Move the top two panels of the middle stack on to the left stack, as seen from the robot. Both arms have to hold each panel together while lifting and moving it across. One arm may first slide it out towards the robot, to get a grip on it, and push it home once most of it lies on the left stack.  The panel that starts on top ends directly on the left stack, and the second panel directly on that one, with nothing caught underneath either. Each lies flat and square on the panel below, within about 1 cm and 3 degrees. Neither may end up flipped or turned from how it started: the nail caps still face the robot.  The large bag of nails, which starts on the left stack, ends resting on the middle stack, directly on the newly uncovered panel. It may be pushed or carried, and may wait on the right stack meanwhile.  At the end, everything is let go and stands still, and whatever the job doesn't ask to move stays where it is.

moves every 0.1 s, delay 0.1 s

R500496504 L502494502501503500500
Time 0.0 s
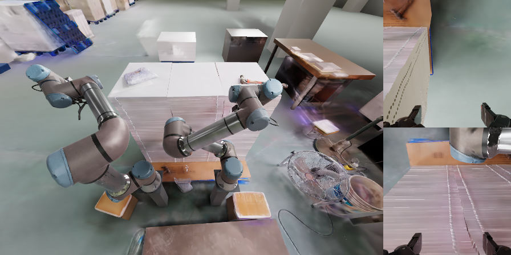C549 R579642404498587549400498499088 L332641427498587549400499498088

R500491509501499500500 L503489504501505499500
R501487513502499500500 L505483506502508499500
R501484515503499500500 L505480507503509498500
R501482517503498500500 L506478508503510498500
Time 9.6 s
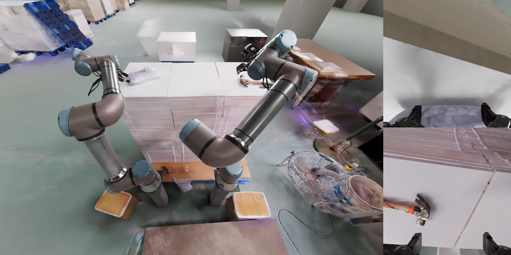C549 R581598448490572568401500485088 L386631485569565530460500592088

L520500514500506500500
L521500513500506500500
L521499512499506500500
L522499512499506500500
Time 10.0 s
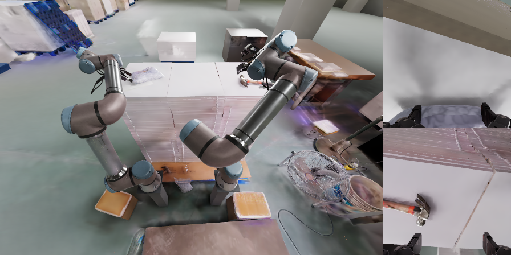C549 R581598448490572568401500485088 L391632488571565527465500594088

L522499512500506500500
L522500512500506500500
L522500512500506500500
L521500511500505500500
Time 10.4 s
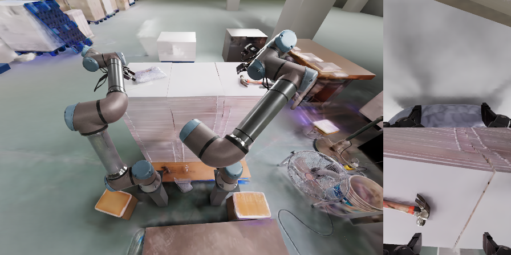C549 R581598448490572568401500485088 L396631491572565523469500595088

L521500511500505500500
L522500510500505500500
L522500510500505500500
L523500509500505500500
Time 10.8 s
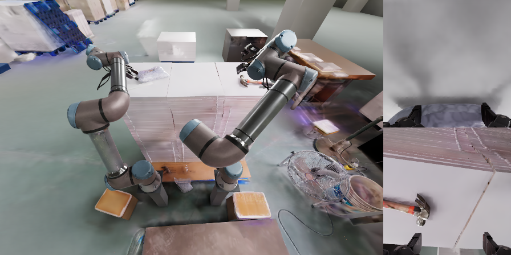C549 R581598448490572568401500485088 L401631493573565520473500596088

L523501509500505500500
L523501509500504500500
L523501509499504500500
L523500509499504500500
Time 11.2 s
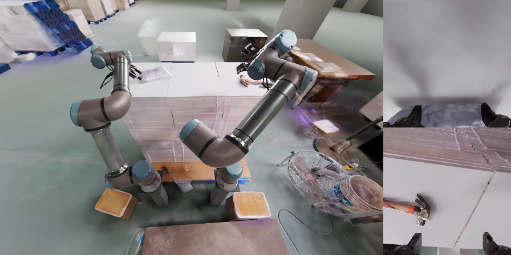C549 R581598448490572568401500485088 L406631496574565517477500597088

L523500509499504500500
L523500508500504500500
L523500508500504500500
L524500507500504500500
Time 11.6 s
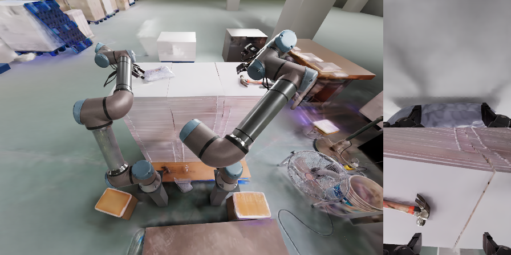C549 R581598448490572568401500485088 L412631498574565515481500598088

L524500507500504500500
L524500507500504500500
L524501507500504500500
L523501507500503500500
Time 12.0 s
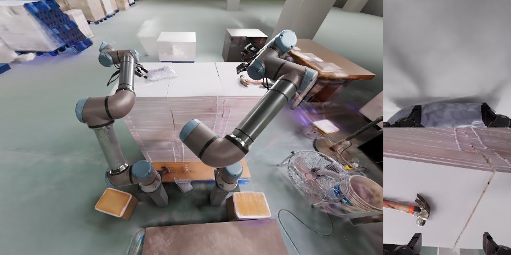C549 R581598448490572568401500485088 L418631499575565512484500599088

L523501506500503500500
L524500506
L524500506500503500500
L524500506
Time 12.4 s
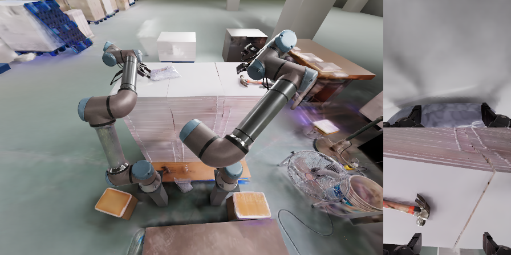C549 R581598448490572568401500485088 L423631501575565510486500599088

L524500505499503500500
L524500505499503500500
L525500505499503500500
L524501505
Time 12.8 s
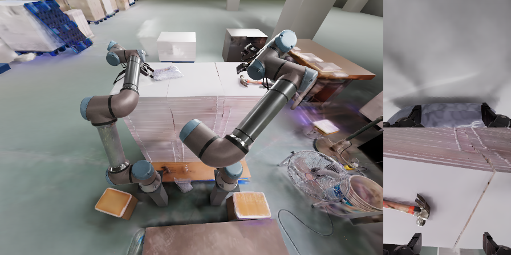C549 R581598448490572568401500485088 L429631502575565508489500599088

L524501505500503500500
L524501504
L524500504
L525500504500502500500
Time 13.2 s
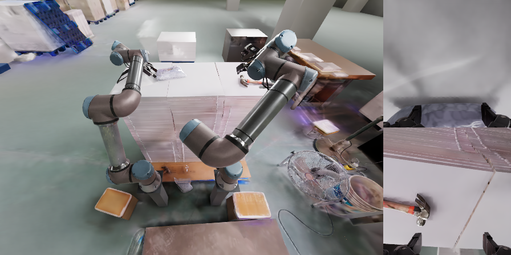C549 R581598448490572568401500485088 L435631503575565507491500600088

L525501503
L525501503500502500500
L525501503
L524501503500502501500
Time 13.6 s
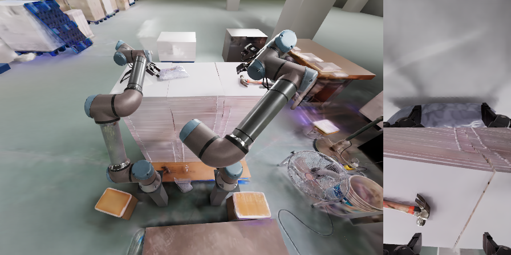C549 R581598448490572568401500485088 L441631504576565506493500600088

L524500502
L524500502
L524501502499502500500
L525501502
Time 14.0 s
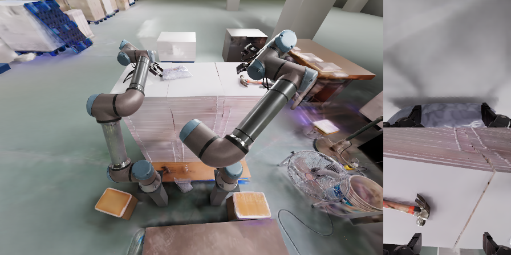C549 R581598448490572568401500485088 L447631505575566505494500600088

L525501502
L525501502
L525501502
L524501502500501500500
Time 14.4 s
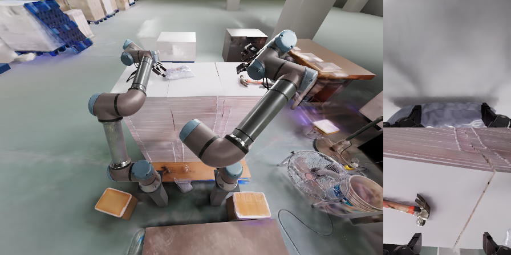C549 R581598448490572568401500485088 L452631505576565504495500600088

L524501501
L524501501
L524501501
L525500500
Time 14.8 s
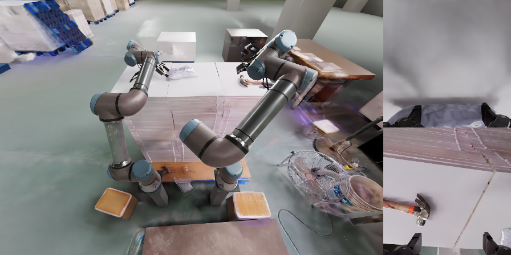C549 R581598448490572568401500485088 L458632506576565503496500600088

L525499500
L525499500
L525499500500501500500
L524499500
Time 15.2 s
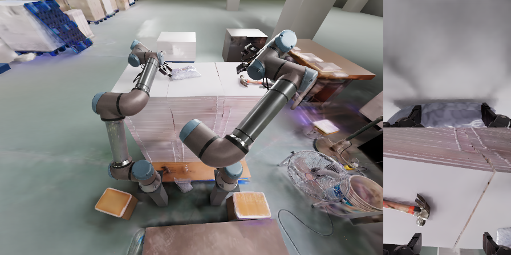C549 R581598448490572568401500485088 L464632506576565503496500600088

L524500500
L524500500
L524501501
L525501501
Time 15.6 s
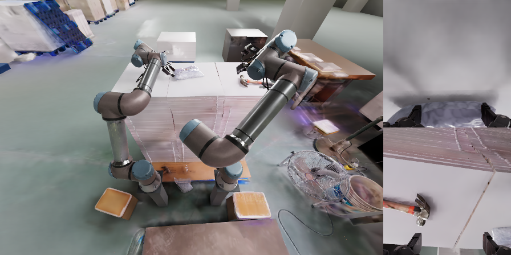C549 R581598448490572568401500485088 L470631506576565503497500600088

L525501501
L525501500
L525502500
L524502500
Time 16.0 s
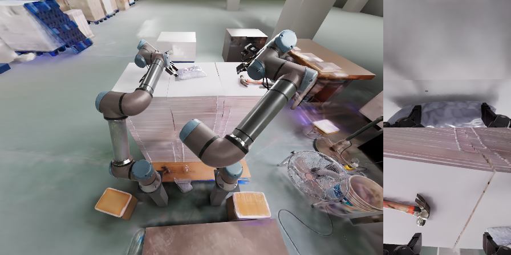C549 R581598448490572568401500485088 L476631506576565503497500600088

L524502500
L524501500
L525501500499499501500
L525501501
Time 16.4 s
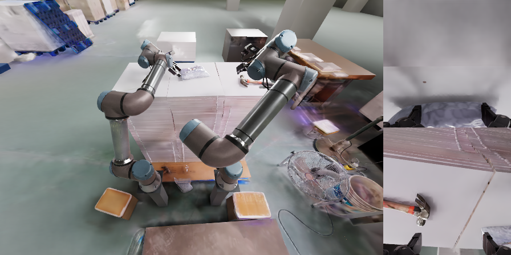C549 R581598448490572568401500485088 L482631506576565503497500600088

L525502501
L525502501
L525502501500499500500
L524501501
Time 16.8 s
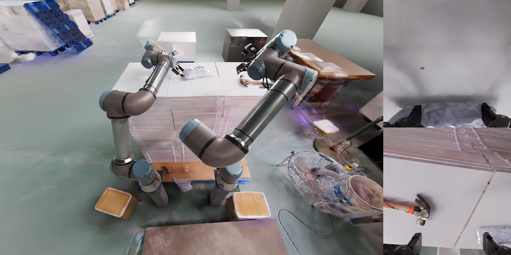C549 R581598448490572568401500485088 L488631506575566503496500600088

L524501501
L524501500500498500500
L525501500
L525502500
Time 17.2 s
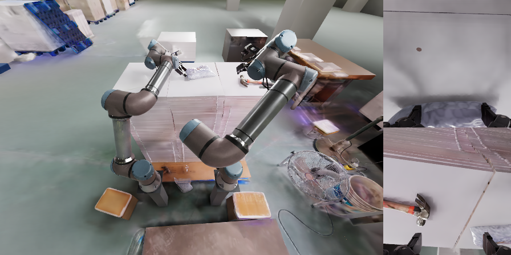C549 R581598448490572568401500485088 L494631507576565504495500600088

L525501500499498500500
L525501500
L525501501
L524502501499498500500
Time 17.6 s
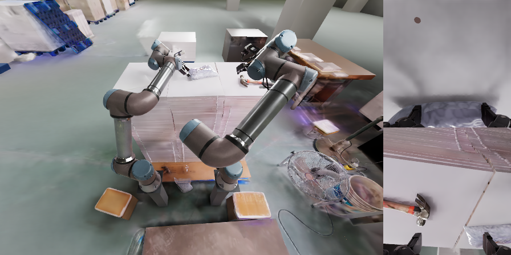C549 R581598448490572568401500485088 L500631507576565505494500600088

L524502501
L524501501500497501500
L525501501
L525501501
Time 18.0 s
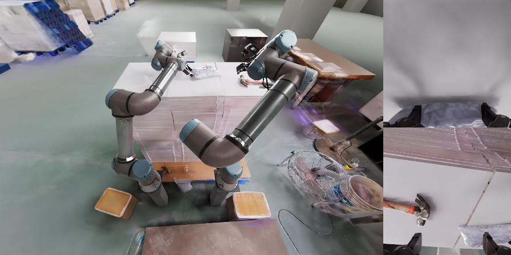C549 R581598448490572568401500485088 L505631507576565506492500600088

L525501501500497500500
L525501501
L525501501
L524501501500497500500
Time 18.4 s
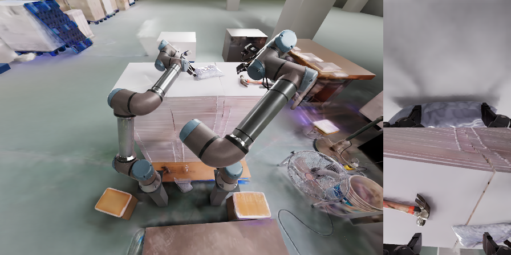C549 R581598448490572568401500485088 L511630507575565507490500600088

L524502501
L525502501499497500500
L525502501499497500500
L525502502499497500500
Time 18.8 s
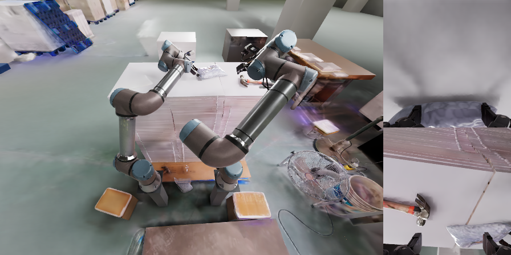C549 R581598448490572568401500485088 L517630507575565509488500599088

L525501502500496500500
L525500502500496501500
L525500502500496501500
L524500502500497500500
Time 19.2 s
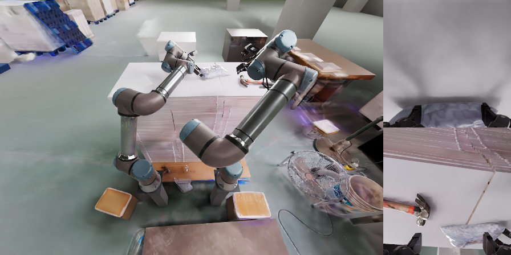C549 R581598448490572568401500485088 L523631507575565511485500599088

L524500502500497500500
L524500502500496500500
L525500502500496500500
L525500503500496500500
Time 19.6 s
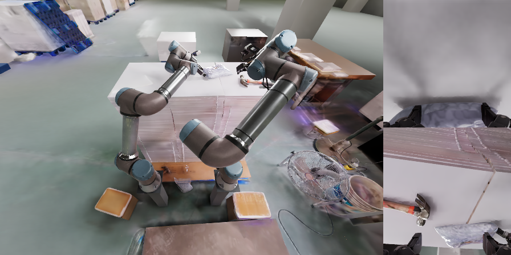C549 R581598448490572568401500485088 L529630508574565513483500598088

L525500503500496500500
L525500503500496500500
L525500503500496500500
L524500502500496500500
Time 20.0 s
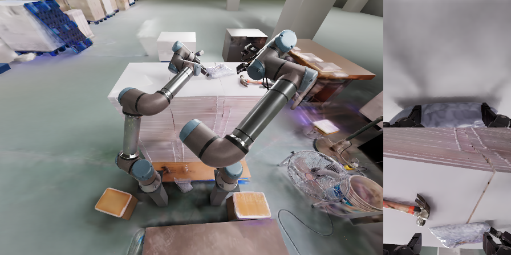C549 R581598448490572568401500485088 L535630508574565516479500598088

L524500503500495500500
L524500503500495500500
L525501504499495500500
L525501504499495500500
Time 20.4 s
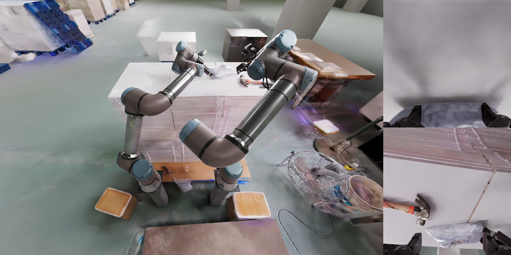C549 R581598448490572568401500485088 L541630509573565519476500597088

L525501504499495500500
L525500504500494500500
L525500504500494500500
L524500504500495500500
